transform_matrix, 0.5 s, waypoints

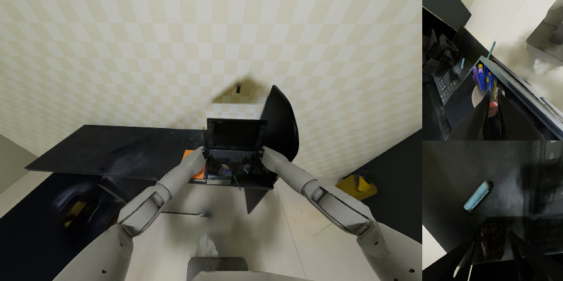R 668 -294 23, 1 0 -100, 96 -28 1, 61. L 609 -21 94, -16 -60 -78, -61 68 -40, 14. Base. Camera 156 59 843, 72 0 -70, 0 -100 0
right matrix: 0.281 0.960 0.006 0.668 0.960 -0.281 -0.003 -0.294 -0.001 0.007 -1.000 0.023; gripper: 0.061
left matrix: -0.774 -0.613 -0.158 0.609 -0.417 0.681 -0.602 -0.021 0.477 -0.400 -0.783 0.094; gripper: 0.014
base: 0.000 0.000 0.000

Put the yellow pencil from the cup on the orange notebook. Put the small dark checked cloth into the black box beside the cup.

right matrix: 0.286 0.958 0.001 0.669 0.958 -0.286 0.004 -0.294 0.004 -0.001 -1.000 0.013; gripper: 0.062
left matrix: -0.769 -0.619 -0.159 0.610 -0.422 0.679 -0.602 -0.024 0.480 -0.396 -0.783 0.086; gripper: 0.015
